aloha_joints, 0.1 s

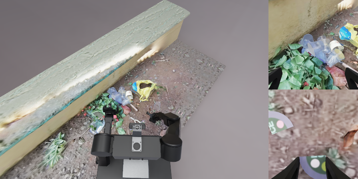R joints -43 19 103 -34 -51 23 9, 429 -176 33, 17 33 -93, 89 -45 1, 40. L joints -5 -6 1 105 4 0 -33, 439 238 325, 92 1 -38, 0 -100 -4, 99. Camera -165 29 1596, 53 0 -85, 3 -100 2
[-0.082, -0.104, 0.011, 1.833, 0.067, 0.005, -0.574, 0.99, -0.757, 0.340, 1.793, -0.586, -0.884, 0.406, 0.159, 0.40]

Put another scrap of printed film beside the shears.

[-0.082, -0.104, 0.011, 1.833, 0.067, 0.005, -0.574, 0.99, -0.766, 0.335, 1.787, -0.583, -0.885, 0.409, 0.150, 0.35]
